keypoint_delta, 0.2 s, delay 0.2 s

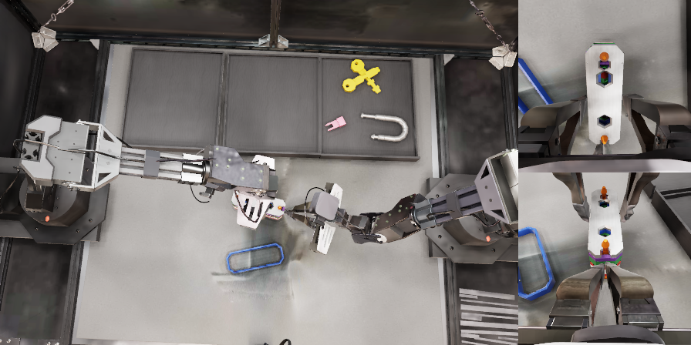R 71 1008 150, -82 53 23, 27 1 96, 0. L 2 989 170, 0 100 0, 26 0 97, 38. Camera 1061, 0 97 23, 100 0 0

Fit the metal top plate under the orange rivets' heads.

R500500500501501500501501500 L499499500505500511499500489
